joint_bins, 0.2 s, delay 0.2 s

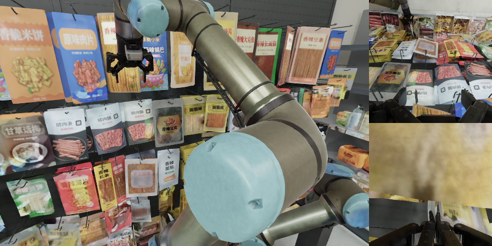R joints 145 39 24 -221 -134 8, 451 255 194, 94 16 -28, -21 97 -13, 3. L joints 103 -117 80 -83 -96 10, 307 485 1229, 51 1 -86, -2 100 0, 88. Camera -380 558 1317, 87 -35 -35, -38 -93 0

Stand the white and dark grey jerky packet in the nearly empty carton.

128 129 123 140 129 132 1 128 128 128 128 128 128 255
